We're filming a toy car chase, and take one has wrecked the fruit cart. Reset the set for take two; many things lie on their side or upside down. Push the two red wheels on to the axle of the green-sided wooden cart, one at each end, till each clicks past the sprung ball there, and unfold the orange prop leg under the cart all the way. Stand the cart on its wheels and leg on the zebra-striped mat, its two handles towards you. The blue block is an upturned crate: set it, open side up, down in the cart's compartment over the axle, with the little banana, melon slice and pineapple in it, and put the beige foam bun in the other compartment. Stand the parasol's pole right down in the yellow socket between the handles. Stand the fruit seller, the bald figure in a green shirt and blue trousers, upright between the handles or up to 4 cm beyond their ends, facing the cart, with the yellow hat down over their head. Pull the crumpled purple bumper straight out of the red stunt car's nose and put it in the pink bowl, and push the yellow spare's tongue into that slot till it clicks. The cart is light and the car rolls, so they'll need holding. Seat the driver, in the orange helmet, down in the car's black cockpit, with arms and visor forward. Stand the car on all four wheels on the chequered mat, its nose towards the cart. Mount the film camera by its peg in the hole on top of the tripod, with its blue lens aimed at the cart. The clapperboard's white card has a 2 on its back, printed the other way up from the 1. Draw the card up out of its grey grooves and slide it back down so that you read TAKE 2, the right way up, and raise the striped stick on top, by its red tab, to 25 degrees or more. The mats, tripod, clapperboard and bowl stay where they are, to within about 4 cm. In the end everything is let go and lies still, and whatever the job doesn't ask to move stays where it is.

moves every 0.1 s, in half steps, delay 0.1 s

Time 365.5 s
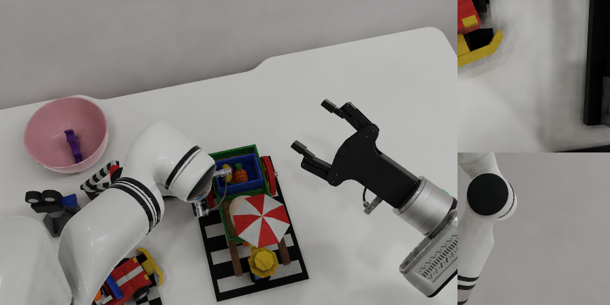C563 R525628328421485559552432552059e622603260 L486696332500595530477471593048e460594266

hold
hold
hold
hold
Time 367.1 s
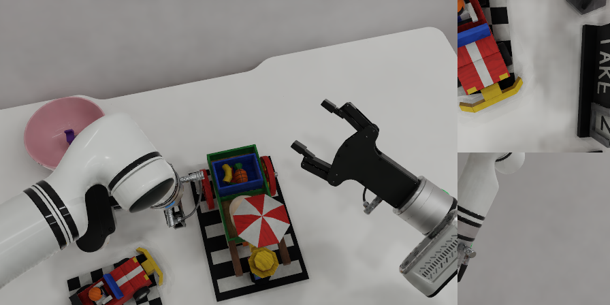C563 R525628328421485559552432552059e622603260 L476679321501596529476472593059e437587263

L440478459
L440478459
L440476461
L439474463
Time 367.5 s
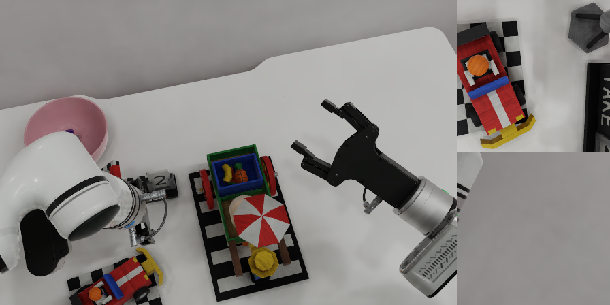C563 R525628328421485559552432552059e622603260 L465674313501596529477472593059e425583256

L438476466
L438478468
L436476468
L435476470
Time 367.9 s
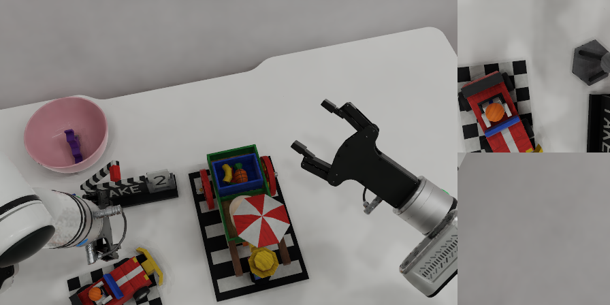C563 R525628328421485559552432552059e622603260 L453669306501596529477472593059e416578247

L437476470
L435476472e467476442
L435476472e471476441
L461488482
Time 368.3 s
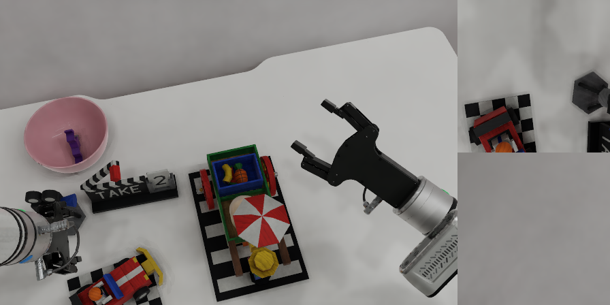C563 R525628328421485559552432552059e622603260 L441664300501596529477472593059e409573237

L469490484
L469486484
L459486484
L470488487
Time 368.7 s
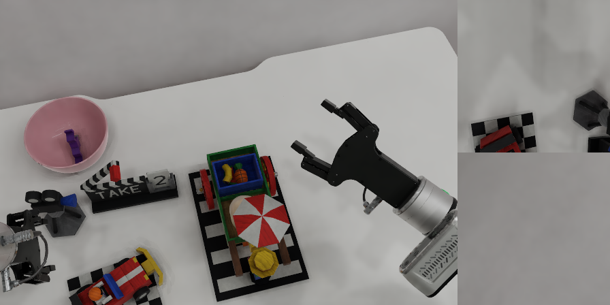C563 R525628328421485559552432552059e622603260 L434662297500596529477472593059e406569230

L478492490
L482494491
L483494494
L483494494
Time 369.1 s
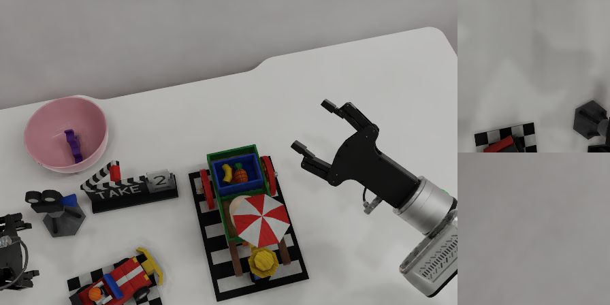C563 R525628328421485559552432552059e622603260 L430660295500596529477472593059e404566227

L485494494
L485496494
L487496495
L490498498
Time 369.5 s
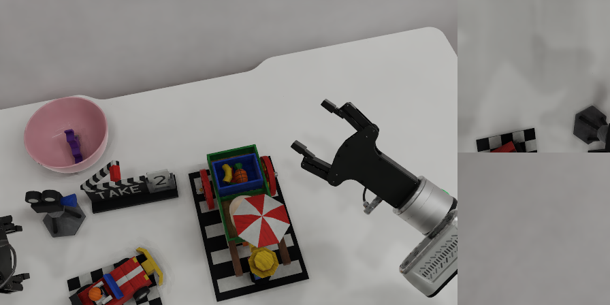C563 R525628328421485559552432552059e622603260 L427659294500596529477472593059e404565224

L494498499
hold
hold
hold
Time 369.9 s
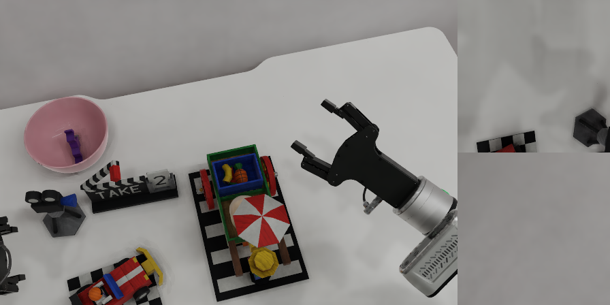C563 R525628328421485559552432552059e622603260 L426659293500596529476472593059e404564224

hold
hold
hold
hold
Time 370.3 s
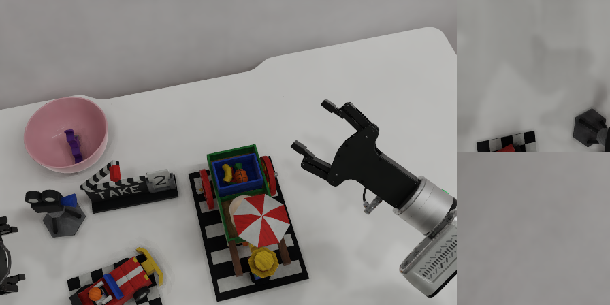C563 R525628328421485559552432552059e622603260 L426659293500596529476472593059e404564224

hold
hold
hold
hold
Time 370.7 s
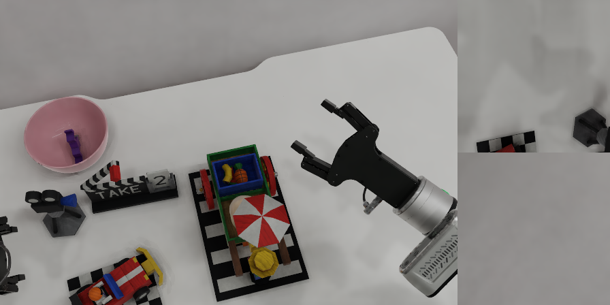C563 R525628328421485559552432552059e622603260 L426659293500596529476472593059e404564224

hold
hold
hold
hold
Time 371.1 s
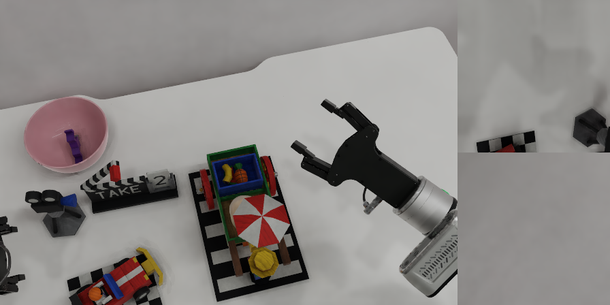C563 R525628328421485559552432552059e622603260 L426659293500596529476472593059e404564224

done
